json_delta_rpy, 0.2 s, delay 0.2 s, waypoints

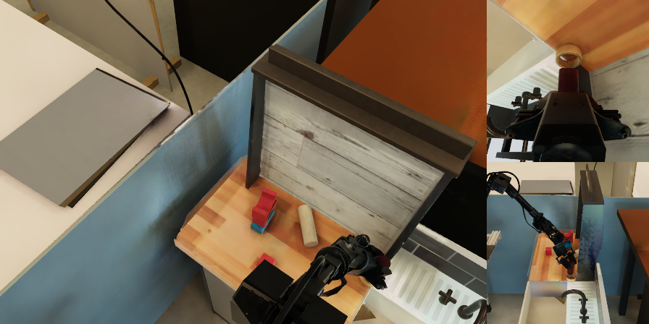R 412 -63 81, 51 -40 -77, 63 78 1, 27. Camera 35 -24 843, 44 34 -83, 60 -80 0

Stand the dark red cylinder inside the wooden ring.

{"arm": {"position": {"x": -1.1, "y": -0.5, "z": -3.9}, "rotation": {"roll": -0.8, "pitch": 0.6, "yaw": 0.0}, "grip": 0.00}}
